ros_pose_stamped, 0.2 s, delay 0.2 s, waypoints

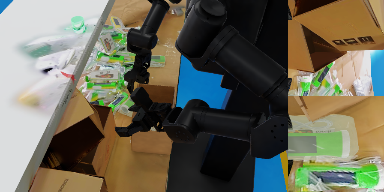R 290 -36 29, 10 19 -98, 97 -24 6, 53. L 239 277 256, 81 -13 -58, -16 -99 0, 95. Camera -46 796 1082, 21 -61 -76, -94 -33 0
right_pose: {position: {x: 0.2901, y: -0.0358, z: 0.0290}, orientation: {x: -0.781, y: -0.616, z: -0.100, w: 0.042}}
right_gripper: {position: 0.0529}
left_pose: {position: {x: 0.2385, y: 0.2765, z: 0.2563}, orientation: {x: 0.886, y: -0.071, z: 0.458, w: 0.035}}
left_gripper: {position: 0.0946}

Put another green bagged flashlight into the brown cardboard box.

right_pose: {position: {x: 0.2903, y: -0.0335, z: 0.0247}, orientation: {x: -0.781, y: -0.615, z: -0.100, w: 0.043}}
right_gripper: {position: 0.0534}
left_pose: {position: {x: 0.2391, y: 0.2761, z: 0.2557}, orientation: {x: 0.886, y: -0.071, z: 0.458, w: 0.035}}
